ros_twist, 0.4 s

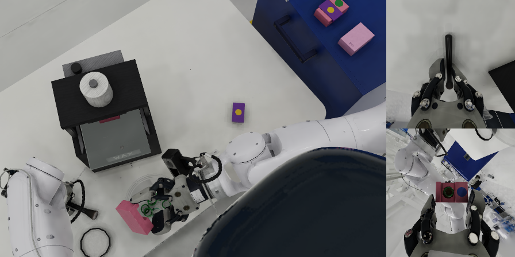R 344 65 210, 29 92 -25, -74 5 -67, 72. L 521 200 13, 4 2 -100, 43 -90 0, 10. Camera 207 51 1052, 24 -20 -95, -65 -76 0

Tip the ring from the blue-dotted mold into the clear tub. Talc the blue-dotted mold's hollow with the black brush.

right_twist: {linear: {x: 0.000, y: -0.001, z: 0.056}, angular: {x: 1.10, y: 0.30, z: 0.00}}
right_gripper: {position: 0.055}
left_twist: {linear: {x: 0.000, y: 0.000, z: 0.000}, angular: {x: 0.00, y: 0.00, z: 0.00}}
left_gripper: {position: 0.000}
